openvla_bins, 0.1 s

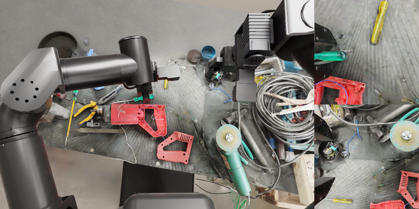R 212 -91 683, 0 20 98, -100 -8 2, 70. L -47 -38 875, 1 29 96, 15 94 -29, 31. Camera 866, 0 -19 -98

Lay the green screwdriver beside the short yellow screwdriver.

128 128 128 128 128 128 174 128 128 129 128 128 128 78
